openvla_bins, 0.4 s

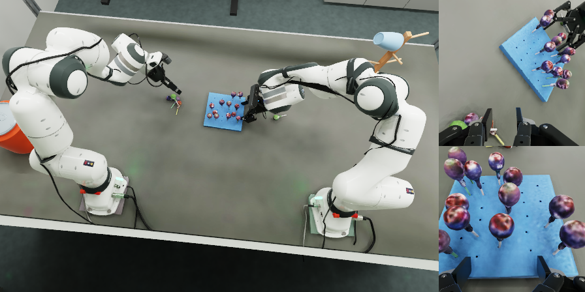R 114 -181 1328, -68 14 72, 16 -93 33, 84. L -210 -277 1276, 63 48 61, 44 43 -79, 34. Camera 1206, 2 -34 -94

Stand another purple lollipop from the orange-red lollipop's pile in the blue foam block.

128 128 128 128 128 128 242 86 126 142 209 143 164 98
